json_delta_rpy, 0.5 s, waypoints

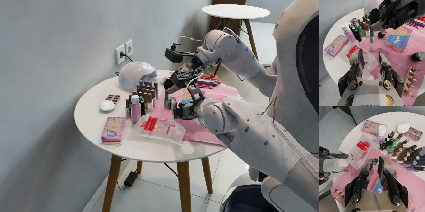R 442 25 121, 59 51 -62, 65 -76 0, 13. L 380 91 103, 67 -63 -38, -68 -73 0, 42. Camera 183 820 554, 30 -81 -51, -94 -35 1

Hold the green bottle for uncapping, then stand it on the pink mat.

{"right": {"position": {"x": -12.5, "y": 0.4, "z": 2.5}, "rotation": {"roll": -0.1, "pitch": -0.1, "yaw": 7.1}, "grip": 0.00}, "left": {"position": {"x": 4.4, "y": -18.2, "z": -15.3}, "rotation": {"roll": -0.9, "pitch": -0.9, "yaw": -1.1}, "grip": 0.33}}
